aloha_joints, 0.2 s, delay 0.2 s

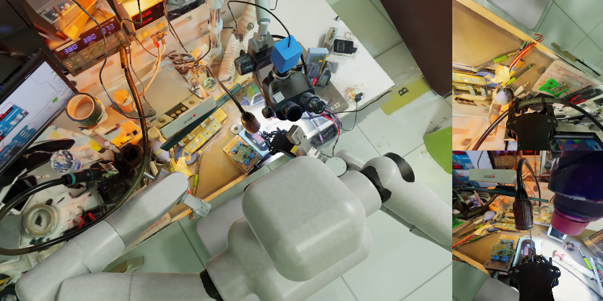R joints -57 27 -7 -136 10 6 -2, 283 -154 82, 87 35 -36, 37 -93 1, 4. L joints -111 55 127 -134 19 23 -74, 324 225 92, 30 17 -94, -51 86 0, 60. Camera 75 125 1131, 21 -13 -97, -52 -85 0
[-1.937, 0.951, 2.213, -2.336, 0.324, 0.399, -1.297, 0.86, -1.001, 0.473, -0.120, -2.368, 0.171, 0.097, -0.040, 0.05]

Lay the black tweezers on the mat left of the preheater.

[-1.937, 0.951, 2.213, -2.336, 0.324, 0.399, -1.297, 0.87, -0.634, 0.535, -0.408, -2.351, 0.125, 0.358, 0.045, 0.00]
